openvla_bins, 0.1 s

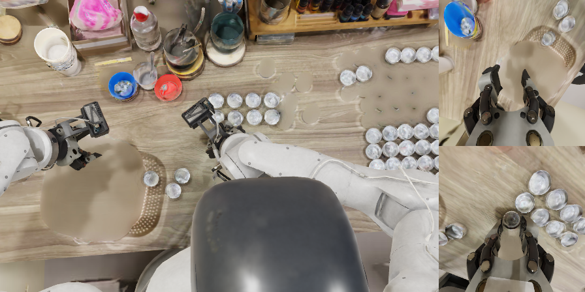R -2 -23 1342, -26 -21 94, 78 -62 8, 36. L -287 -1 1256, 41 -5 91, 43 89 -14, 42. Camera 1342, 0 -16 -99

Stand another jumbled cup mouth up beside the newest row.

128 128 128 128 128 128 92 128 128 128 128 128 128 89
